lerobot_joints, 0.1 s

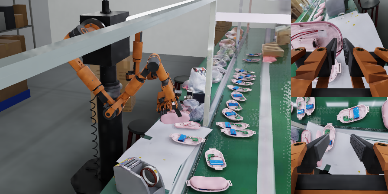R joints 131 -91 -89 -101 16 120 5, 485 -191 247, 35 27 -90, 14 -96 -23, 46. L joints -86 -91 139 -110 -27 57 61, 359 -64 137, 18 -83 -53, -93 4 -37, 13. Torso joints 30. Base. Camera 819 -1740 903, -30 89 -34, 95 32 0
{"right_j1.pos": 131.3, "right_j2.pos": -91.0, "right_j3.pos": -89.0, "right_j4.pos": -100.6, "right_j5.pos": 16.5, "right_j6.pos": 119.5, "right_j7.pos": 5.1, "right_grip.pos": 64, "left_j1.pos": -86.1, "left_j2.pos": -90.6, "left_j3.pos": 138.7, "left_j4.pos": -109.6, "left_j5.pos": -27.2, "left_j6.pos": 57.4, "left_j7.pos": 60.6, "left_grip.pos": 18, "t1.pos": 30.0, "forward.pos": 0.0, "left.pos": 0.0, "turn_left.pos": 0.0}

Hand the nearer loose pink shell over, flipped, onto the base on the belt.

{"right_j1.pos": 128.9, "right_j2.pos": -93.0, "right_j3.pos": -88.6, "right_j4.pos": -106.9, "right_j5.pos": 16.6, "right_j6.pos": 124.0, "right_j7.pos": 8.2, "right_grip.pos": 65, "left_j1.pos": -85.7, "left_j2.pos": -89.4, "left_j3.pos": 137.9, "left_j4.pos": -104.0, "left_j5.pos": -38.5, "left_j6.pos": 46.8, "left_j7.pos": 71.1, "left_grip.pos": 0, "t1.pos": 30.0, "forward.pos": -0.1, "left.pos": 0.0, "turn_left.pos": 0.0}
